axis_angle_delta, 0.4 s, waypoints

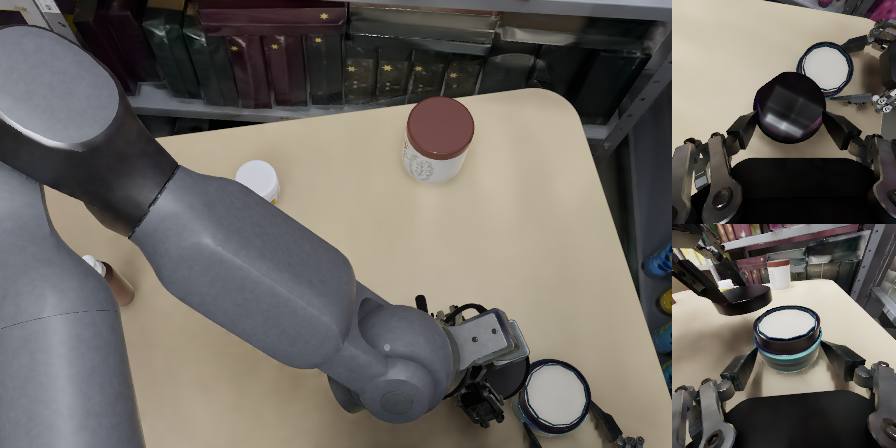R 232 -188 24, 82 44 -37, 47 -88 0, 88. L 271 -84 72, 22 -43 -88, -89 -45 0, 83. Camera 97 78 928, 36 5 -93, 14 -99 0

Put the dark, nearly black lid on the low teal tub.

right position: 0.0 0.0 0.0; rotation: -0.74 -0.55 0.40 0.3; gripper: 7.9
left position: 0.8 -1.9 0.5; rotation: 0.02 -0.02 1.00 1.7; gripper: 6.8
